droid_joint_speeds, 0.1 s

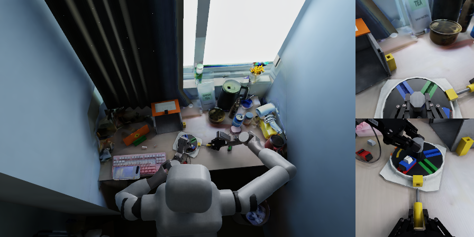R joints 64 61 -101 -75 51 -17 49, 421 -198 20, 11 80 -59, 99 -15 -1, 17. L joints -17 23 62 -106 -41 24 40, 444 -41 61, 81 -41 -42, -45 -89 0, 26. Camera -105 27 1335, 50 -1 -87, -5 -100 -2

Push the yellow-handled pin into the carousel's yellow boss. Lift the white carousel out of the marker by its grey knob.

[0.00, -0.03, 0.00, -0.01, 0.00, 0.04, -0.04, 1.00, 0.00, 0.00, 0.00, 0.00, 0.00, 0.00, 0.00, 0.82]
